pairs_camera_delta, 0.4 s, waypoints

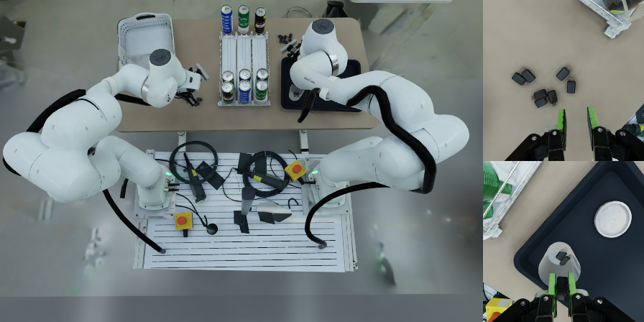R 251 -338 1156, 0 24 97, 76 -63 16, 14. L -225 -267 1177, 8 18 98, 60 78 -19, 31. Camera 1151, 0 -24 -97

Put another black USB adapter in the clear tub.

R: position x=-1 y=+2 z=-1 rotation rx=+0.0 ry=+0.1 rz=+0.4 grip=-14 | L: position x=-8 y=+2 z=+8 rotation rx=+0.0 ry=+0.3 rz=+0.1 grip=-1
